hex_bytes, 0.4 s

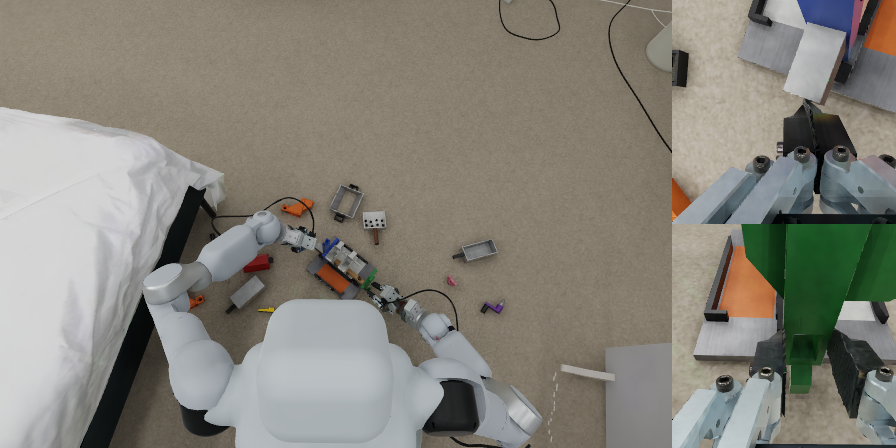R 114 1434 283, -69 47 55, 63 0 78, 26. L -76 1422 434, 49 87 8, -31 26 -92, 0. Camera 1495, 0 94 34, 100 0 0

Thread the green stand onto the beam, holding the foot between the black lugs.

8667F98677F47E880ADE28047FF802800800800FEC
